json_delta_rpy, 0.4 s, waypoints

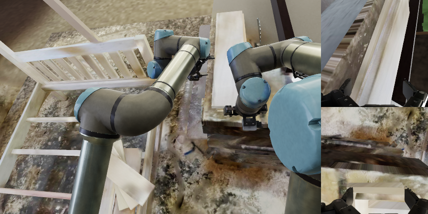R 460 -187 77, 34 -6 -94, 19 98 0, 87. L 747 -124 90, 32 -80 -50, 18 -47 86, 87. Camera 13 11 861, 58 13 -80, -10 -97 -23

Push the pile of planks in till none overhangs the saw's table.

{"done": true}
